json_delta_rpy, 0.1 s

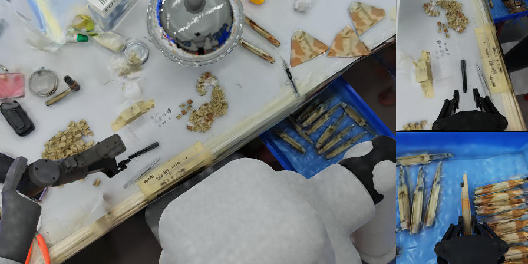R -88 -453 -259, 6 -68 -73, -100 -8 0, 16. L 322 121 75, -7 -62 -78, -99 12 0, 29. Camera 107 29 1121, 15 -10 -98, -55 -83 0

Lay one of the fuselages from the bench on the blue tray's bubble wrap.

{"right": {"position": {"x": -1.3, "y": 0.4, "z": -3.4}, "rotation": {"roll": 0.0, "pitch": -0.1, "yaw": -0.4}, "grip": 0.00}, "left": {"grip": 0.41}}
